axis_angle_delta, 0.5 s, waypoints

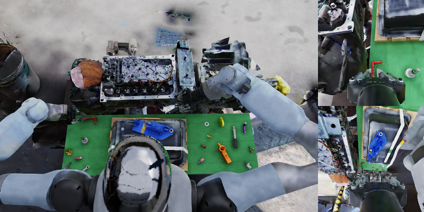R 348 -71 806, -12 70 -70, -98 -18 -1, 28. L 377 353 544, 24 -42 -88, -97 -12 -21, 19. Camera -28 -38 1726, 38 1 -92, 6 -100 1

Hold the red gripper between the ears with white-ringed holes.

right position: 0.7 0.0 1.4; rotation: -0.07 -0.07 1.00 2.8; gripper: 2.9
left position: 0.5 0.4 -2.7; rotation: -0.09 0.12 0.99 1.9; gripper: 1.9
